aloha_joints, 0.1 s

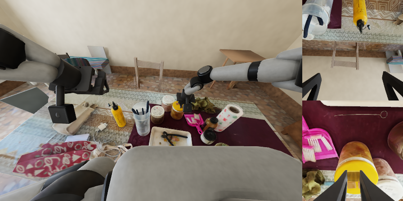R joints -76 38 -88 -82 -32 -38 -51, 467 -143 172, 1 -1 -100, 15 99 -1, 17. L joints 59 89 124 -126 35 -71 -99, 314 254 443, 55 -5 -84, 5 100 -3, 89. Torso joints 710. Base. Camera 63 59 649, 69 0 -72, 1 -100 0
[1.038, 1.560, 2.169, -2.196, 0.604, -1.243, -1.730, 0.99, -1.321, 0.669, -1.533, -1.425, -0.562, -0.669, -0.888, 0.19, 0.710, 0.000, 0.000, 0.000]

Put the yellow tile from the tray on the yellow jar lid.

[1.038, 1.560, 2.169, -2.196, 0.604, -1.243, -1.730, 0.99, -1.300, 0.620, -1.495, -1.342, -0.600, -0.754, -0.871, 0.14, 0.710, 0.000, 0.000, 0.000]
